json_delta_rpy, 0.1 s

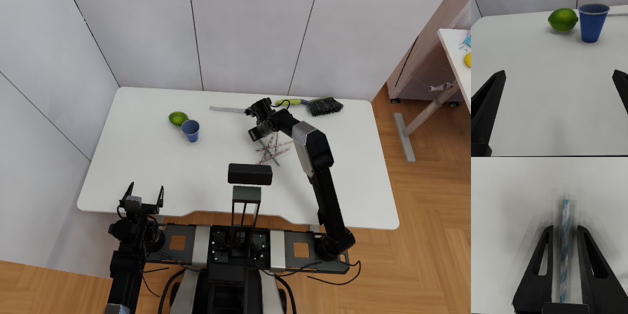R 428 -49 13, 35 24 -90, 56 -83 0, 22. L 125 324 111, 100 -3 -6, -3 -100 -7, 97. Camera -191 24 949, 47 1 -88, 5 -100 2

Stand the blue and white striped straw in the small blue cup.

{"right": {"position": {"x": 0.5, "y": 0.2, "z": 0.0}}}
